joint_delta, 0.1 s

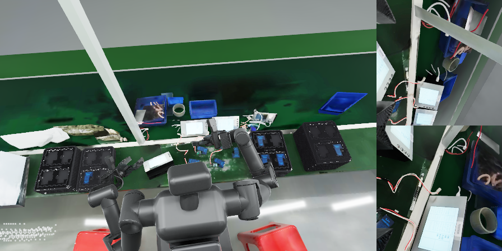R joints -20 -32 9 -114 -105 79 -44, 438 -92 180, 39 54 -75, 42 -82 -38, 108. L joints 22 14 36 -134 34 67 -43, 367 282 175, 72 -56 -41, -32 -79 52, 108. Camera -118 0 1409, 48 -3 -88, -10 -100 -2

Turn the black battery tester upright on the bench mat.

R465523554543472495479500 L465507501504518585524500
